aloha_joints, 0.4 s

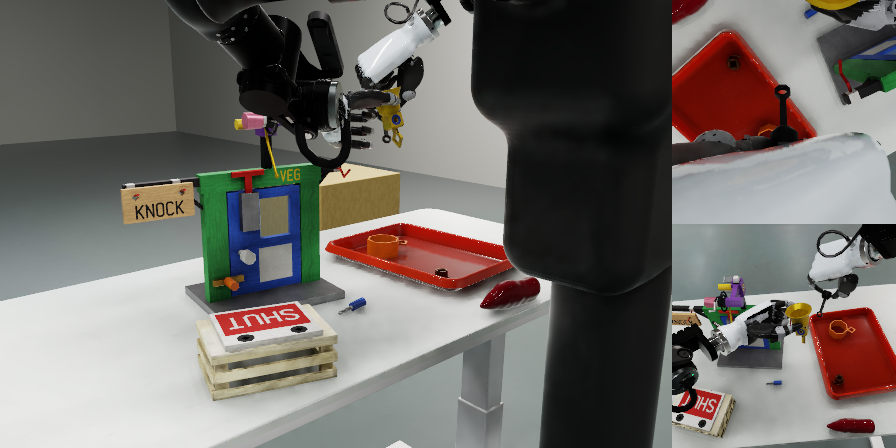R joints 97 -39 -4 87 -106 26 13, 461 -114 301, 1 3 -100, 56 83 3, 21, tips -29 106 192, -37 159 215, -42 112 160, -63 117 152, -84 123 145. L joints -75 32 14 -100 3 16 -25, 372 -38 330, -20 -95 22, 94 -25 -22, 37, tips 22 115 189, 23 188 198, 32 129 148, 54 134 141, 75 138 136. Camera -334 658 391, 74 -62 -25, -64 -77 0
[-1.311, 0.563, 0.247, -1.738, 0.044, 0.281, -0.433, 0.41, 0.022, 0.115, 0.189, 0.023, 0.188, 0.198, 0.032, 0.129, 0.148, 0.054, 0.134, 0.141, 0.075, 0.138, 0.136, 1.700, -0.683, -0.068, 1.515, -1.843, 0.452, 0.226, 0.23, -0.029, 0.106, 0.192, -0.037, 0.159, 0.215, -0.042, 0.112, 0.160, -0.063, 0.117, 0.152, -0.084, 0.123, 0.145]

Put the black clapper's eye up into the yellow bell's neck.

[-1.311, 0.563, 0.247, -1.738, 0.044, 0.281, -0.433, 0.00, 0.022, 0.114, 0.189, 0.023, 0.188, 0.198, 0.032, 0.129, 0.148, 0.054, 0.134, 0.141, 0.075, 0.138, 0.136, 2.057, -0.578, -0.066, 1.586, -2.030, 0.623, 0.360, 0.00, -0.029, 0.106, 0.192, -0.037, 0.159, 0.215, -0.042, 0.112, 0.160, -0.063, 0.117, 0.152, -0.084, 0.123, 0.145]
